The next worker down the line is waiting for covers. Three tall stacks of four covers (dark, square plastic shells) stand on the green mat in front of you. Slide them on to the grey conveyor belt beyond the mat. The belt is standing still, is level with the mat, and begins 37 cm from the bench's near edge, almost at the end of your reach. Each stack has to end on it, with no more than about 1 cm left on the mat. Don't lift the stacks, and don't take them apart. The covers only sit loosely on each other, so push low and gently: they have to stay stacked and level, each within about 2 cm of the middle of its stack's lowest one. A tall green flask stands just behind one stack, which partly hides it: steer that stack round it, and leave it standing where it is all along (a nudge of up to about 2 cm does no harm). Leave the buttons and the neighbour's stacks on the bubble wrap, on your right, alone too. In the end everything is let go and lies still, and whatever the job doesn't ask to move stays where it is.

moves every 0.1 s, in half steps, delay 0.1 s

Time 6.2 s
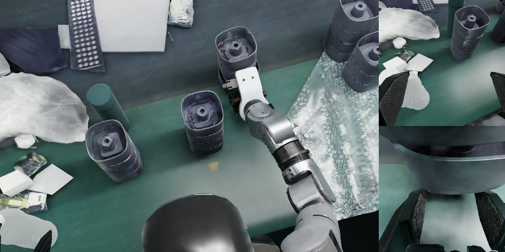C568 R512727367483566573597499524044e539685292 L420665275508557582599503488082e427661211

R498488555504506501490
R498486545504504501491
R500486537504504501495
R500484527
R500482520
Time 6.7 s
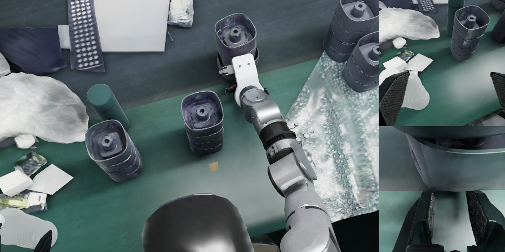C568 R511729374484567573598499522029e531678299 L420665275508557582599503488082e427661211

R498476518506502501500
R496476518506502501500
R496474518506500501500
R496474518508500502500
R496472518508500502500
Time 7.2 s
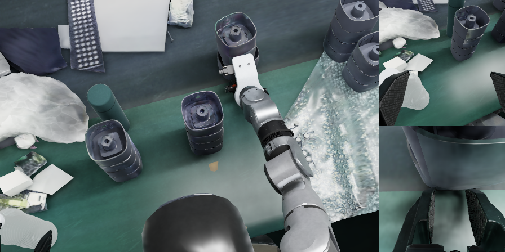C568 R511729375485567573598499521028e530677300 L420665275508557582599503488082e427661211

R497476516506500501500
R495482511
R498490508
hold
hold
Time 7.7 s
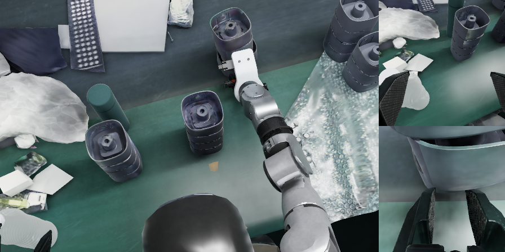C568 R511726377485565575598499521028e529676301 L420665275508557582599503488082e427661211

hold
hold
R501500496
R501500494
R502500484
R506502475500498500500
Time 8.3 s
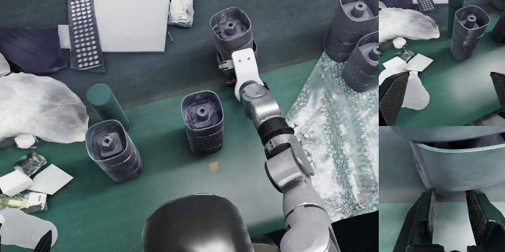C568 R511726377485564575598498522028e531677300 L420665275508557582599503488082e427661211

R508486473505492503504
R510470475511486507500
R507458485515482507507
R505454497514480509505
R501460506512482509505
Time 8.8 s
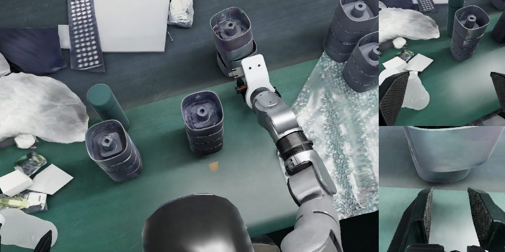C568 R515721373479559578596497528034e540682294 L420665275508557582599503488082e427661211

R502472509508486508500
R501486506505492505500
R505492505502496502500
R503498503
hold
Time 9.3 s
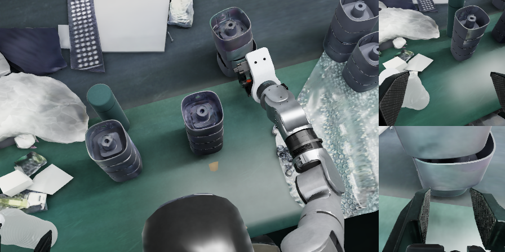C568 R515715375470553579593499536038e543681294 L420665275508557582599503488082e427661211

R502504498
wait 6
R500504500
R500506502
R498508508
R493506511
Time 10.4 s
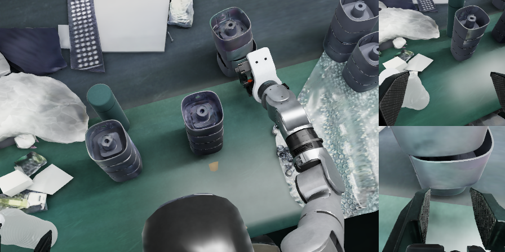C568 R516717375470554579593499536038e543681295 L420665275508557582599503488082e427661211

R493506513
R492508510
R492510510
R491508512
R491506512
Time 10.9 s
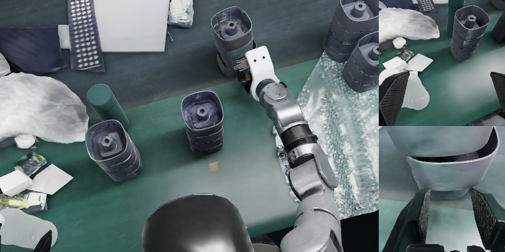C568 R515719377470554579594500535038e540680297 L420665275508557582599503488082e427661211

R493506513
R492504510
R494502507
R495498505
R493496503
